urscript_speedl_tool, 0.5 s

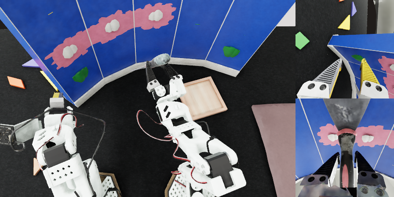R 23 385 264, -32 -20 93, -94 0 -33, 21. L -180 409 175, -31 62 72, 9 -74 67, 28. Camera 573, 2 91 42, 100 -2 0

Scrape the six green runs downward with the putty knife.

speedl(in_tool([-0.068, 0.113, -0.009, -0.43, -0.01, 0.08]), a=5) # right
rq_move(255) # right
speedl(in_tool([0.000, 0.000, 0.000, 0.00, 0.00, 0.00]), a=5) # left
rq_move(190) # left
